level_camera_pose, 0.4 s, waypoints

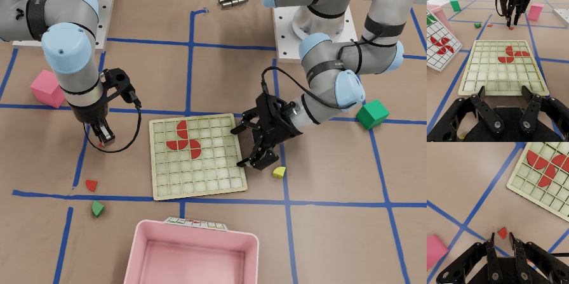R -213 794 459, 1 100 0, 58 0 -81, 40. L 108 807 445, -70 71 -9, -13 0 99, 89. Camera 817, 6 87 50, 100 -7 0
R447698365501600500558500419040 L527702361430571491487500599089

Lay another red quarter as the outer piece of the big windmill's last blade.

R447701365500600500550500414039
